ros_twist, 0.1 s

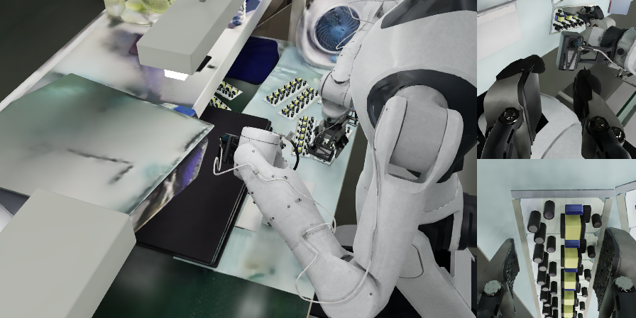R 167 -182 16, 0 0 -100, 97 -23 0, 59. L 271 66 213, 0 -74 -67, 0 -67 74, 21. Camera 90 878 1044, 23 -66 -72, -94 -33 0

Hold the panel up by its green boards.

right_twist: {linear: {x: -0.004, y: 0.000, z: -0.001}, angular: {x: 0.00, y: 0.00, z: 0.00}}
right_gripper: {position: 0.058}
left_twist: {linear: {x: 0.000, y: 0.000, z: 0.000}, angular: {x: 0.00, y: 0.00, z: 0.00}}
left_gripper: {position: 0.020}
